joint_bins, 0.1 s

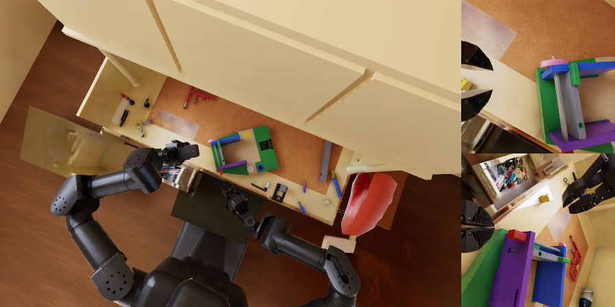R joints 85 -138 -54 -128 -89 -2 -28, 385 58 83, 45 71 -54, 81 -58 -9, 0. L joints -69 66 -60 -125 37 81 -38, 465 267 113, 30 -18 -93, -85 -49 -18, 26. Camera 413 46 1126, 11 4 -99, 38 -93 0

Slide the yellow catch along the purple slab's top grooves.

128 128 128 128 128 128 128 0 146 127 152 126 146 136 149 70
